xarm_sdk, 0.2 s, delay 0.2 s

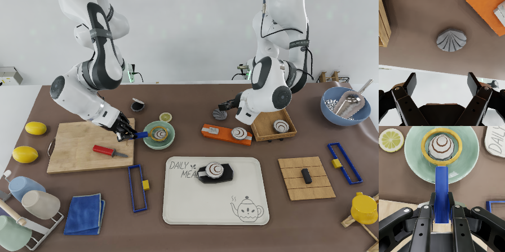R 502 -242 86, -9 49 -87, 98 21 1, 20. L 352 157 93, -60 -29 -75, 41 -91 3, 86. Camera 1044 -44 891, -58 3 -81, 3 100 1
right.set_servo_cartesian([502.2, -241.9, 86.3, 179.2, -29.6, 102.3])
right.set_gripper_position(192)
left.set_servo_cartesian([352.3, 157.2, 92.6, 177.6, 41.6, 22.4])
left.set_gripper_position(835)

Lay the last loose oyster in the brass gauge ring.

right.set_servo_cartesian([502.1, -242.0, 86.2, 179.2, -29.6, 102.3])
right.set_gripper_position(3)
left.set_servo_cartesian([344.8, 128.3, 66.9, 180.0, 45.2, 30.3])
left.set_gripper_position(827)
